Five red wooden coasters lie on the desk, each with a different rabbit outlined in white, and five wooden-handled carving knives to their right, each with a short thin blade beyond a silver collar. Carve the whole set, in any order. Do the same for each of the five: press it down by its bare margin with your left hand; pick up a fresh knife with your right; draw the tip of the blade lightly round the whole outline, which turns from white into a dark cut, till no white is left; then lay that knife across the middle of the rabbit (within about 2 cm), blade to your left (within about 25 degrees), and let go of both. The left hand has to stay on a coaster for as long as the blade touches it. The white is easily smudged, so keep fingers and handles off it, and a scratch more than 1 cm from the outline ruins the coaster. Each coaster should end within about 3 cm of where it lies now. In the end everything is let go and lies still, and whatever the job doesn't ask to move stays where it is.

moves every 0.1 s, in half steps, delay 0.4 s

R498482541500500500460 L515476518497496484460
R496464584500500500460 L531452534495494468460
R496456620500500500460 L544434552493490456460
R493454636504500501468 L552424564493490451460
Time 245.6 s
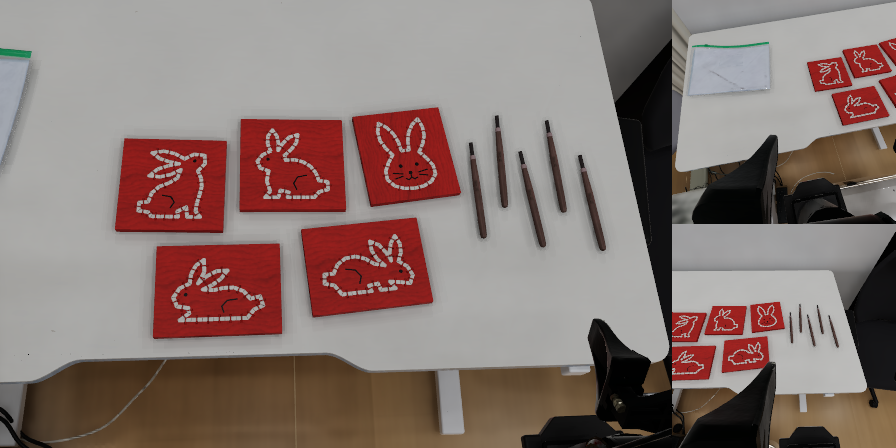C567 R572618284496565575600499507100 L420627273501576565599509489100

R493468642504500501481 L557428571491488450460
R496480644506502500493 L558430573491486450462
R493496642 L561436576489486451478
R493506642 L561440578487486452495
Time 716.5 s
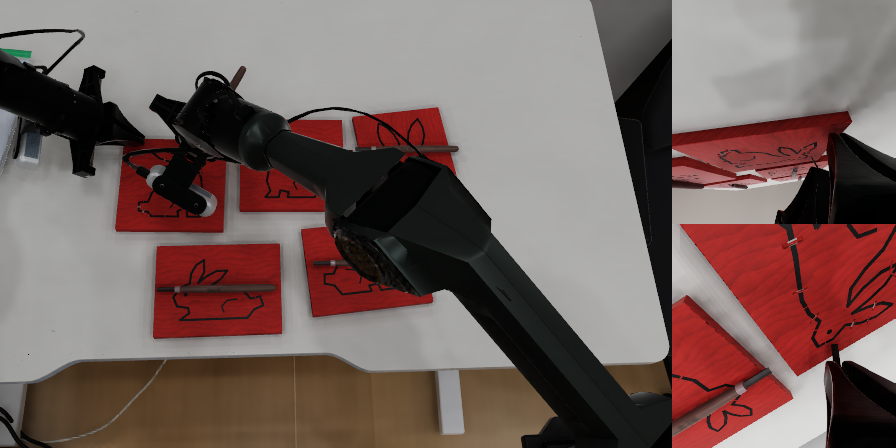C567 R475704364487590541411471536007 L453705361567574506503489599000

R488440472 L499508496
R484434472501494502493 L499510496
R484452480 L499510496
R490470489 L499510496
R495484493 L499510496
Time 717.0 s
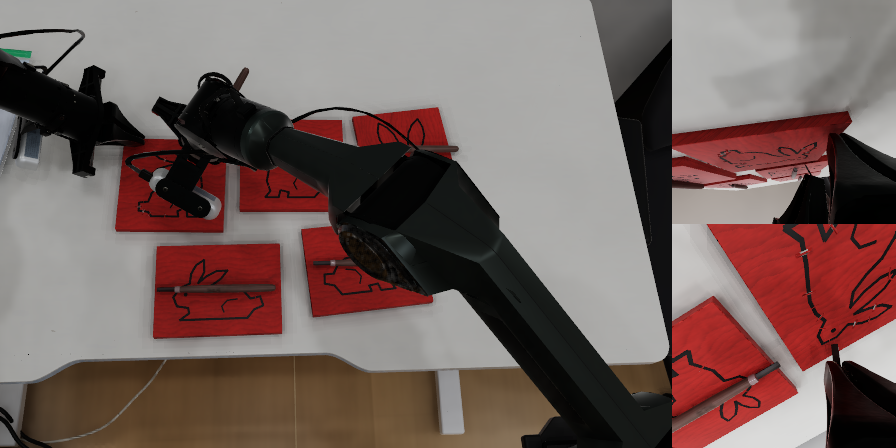C567 R476701361488591540410473535007 L453705361567574506503489599000

R498490494 L499510496
R498490494 L499510496
R498490494 L499510496
R498490494 L499510496
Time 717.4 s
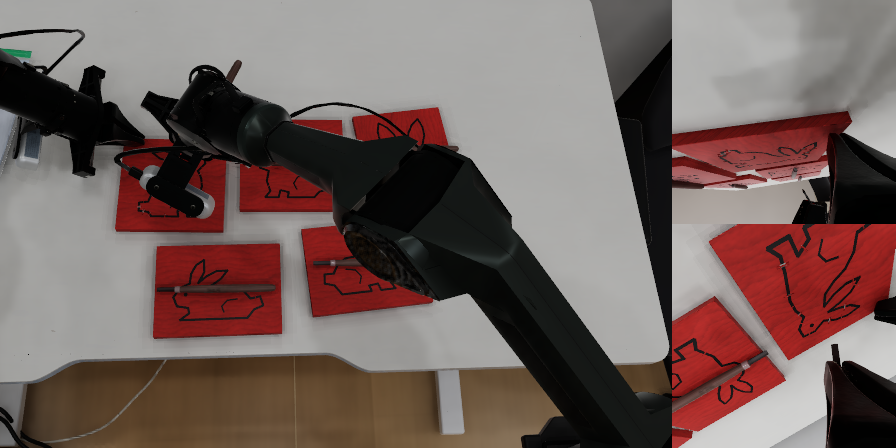C567 R474695359486591540410471534007 L453705361567574506503489599000

R497494497 L499508496
L499510496
L499510496
L499510496
L499508496
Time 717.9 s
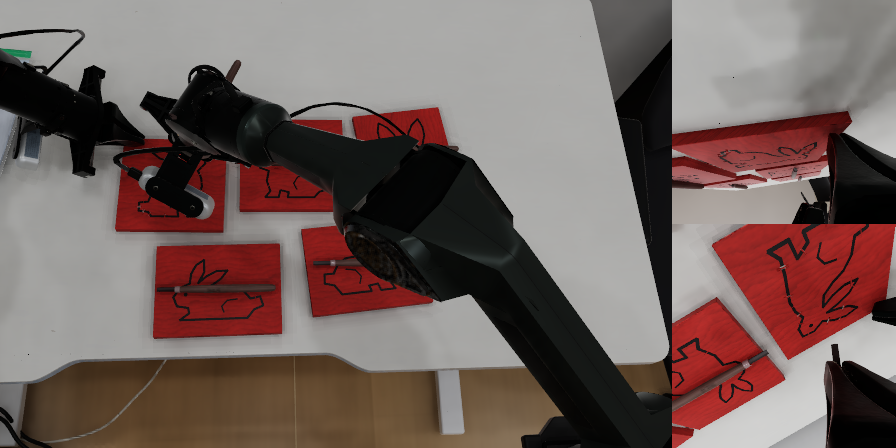C567 R474694358486591540410471533007 L453705361567574506503489599000

L499510496
R503510473496496495493 L499510496
R507522447492492490493 L499508496
R509524446492492490493 L499508496
R509528435491490486493 L499510496
R511530430491490486493 L499510496
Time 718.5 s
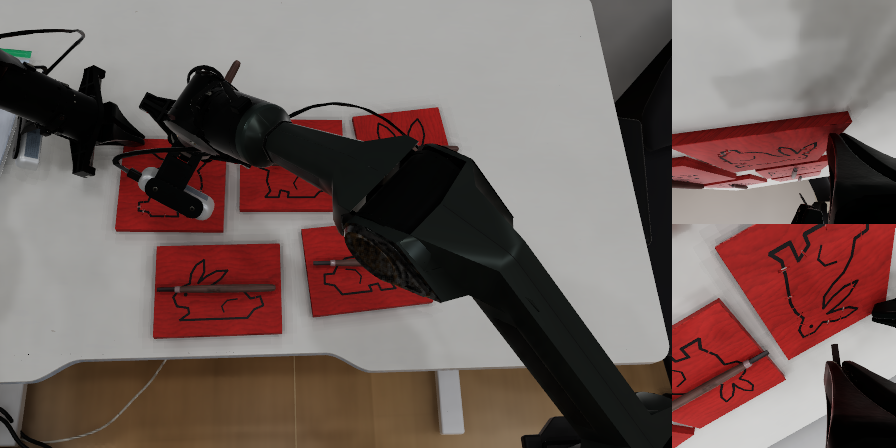C567 R474694358486591539410472533007 L453705361567574506503489599000

R510522444492492488493 L499510496
R508522468495496493493 L499510496
R507522489 L499510496
R508520497 L499510496
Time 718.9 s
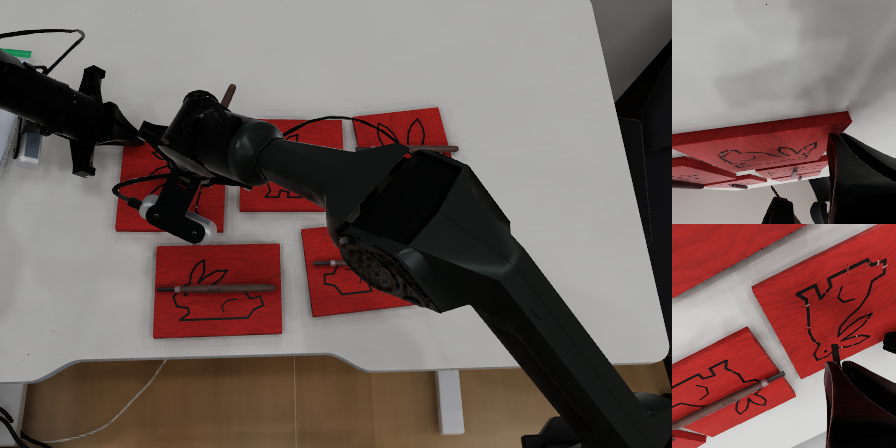C567 R475697349490593535407479530007 L453705361567574506503489599000

R510522499 L499510496
R510530499 L499510496
R508538499499500496493 L499510496
R509538501 L499510496
